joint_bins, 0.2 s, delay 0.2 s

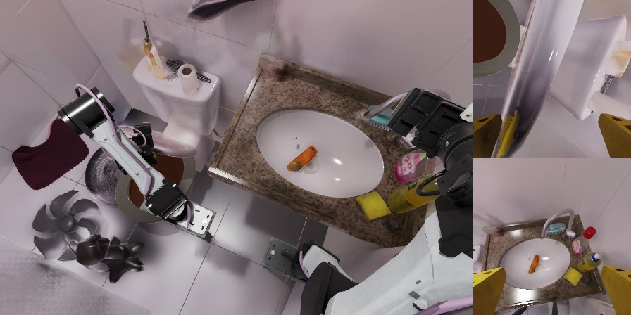R joints -12 74 127 -92 -3 -3, 229 -229 463, 77 -11 -63, -14 -99 0, 94. L joints 67 137 27 56 30 -59, 201 445 -121, 66 27 -70, 62 33 71, 94. Camera -68 -25 814, 33 15 -93, 40 -92 0

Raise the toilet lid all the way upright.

128 128 128 128 128 128 255 119 126 131 128 123 119 255
